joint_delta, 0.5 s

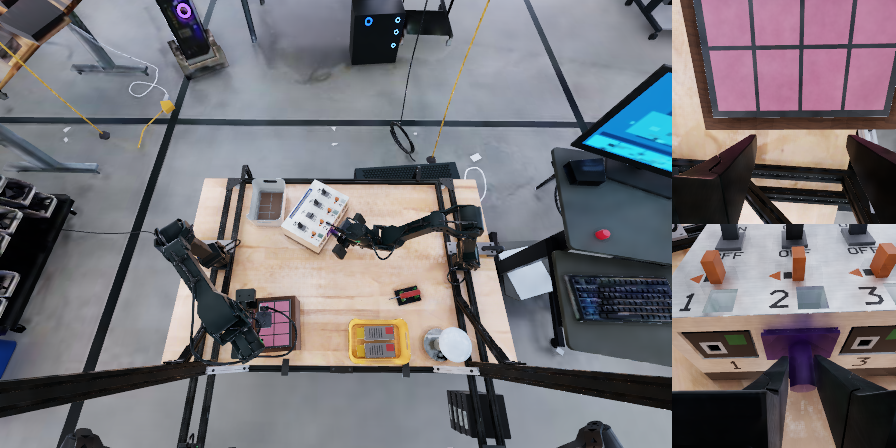R joints -4 112 55 21 20 16, 101 22 70, 41 71 -57, 87 -50 0, 16. L joints -50 97 86 -79 -1 -55, -239 271 173, 1 0 -100, -100 -9 -1, 58. Camera -296 20 1054, 40 0 -91, 1 -100 0

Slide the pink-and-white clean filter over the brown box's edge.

R500501502501500500524 L500500500500500500501
